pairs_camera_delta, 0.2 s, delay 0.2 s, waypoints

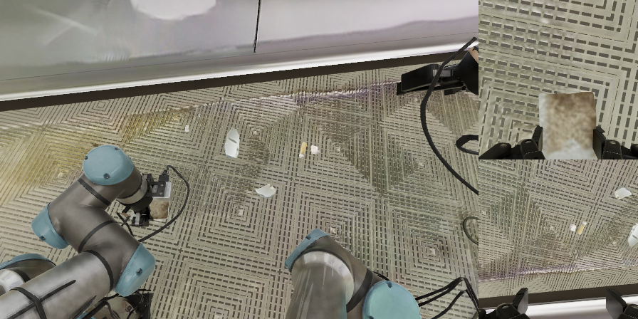R 337 -129 487, -7 -3 100, -100 3 -7, 88. L -254 140 757, -4 43 90, -1 90 -43, 58. Camera 796, 4 -43 -90

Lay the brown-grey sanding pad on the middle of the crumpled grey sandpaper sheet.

L: position x=-103 y=-25 z=-72 rotation rx=-0.7 ry=+8.0 rz=+16.2 grip=-40
